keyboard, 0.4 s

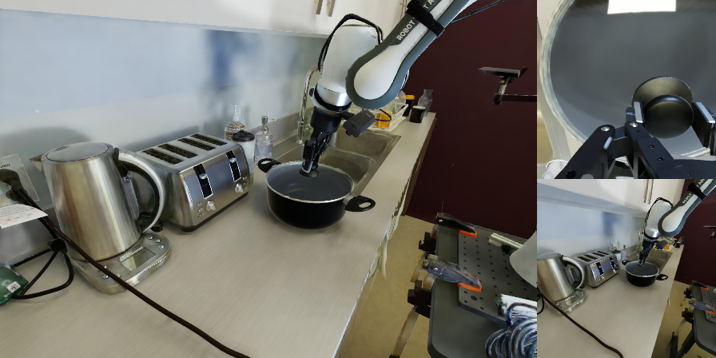R 126 299 663, -16 98 11, -55 0 -83, 46. Camera 450, 1 46 89, 100 -3 0

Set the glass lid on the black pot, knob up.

> z18
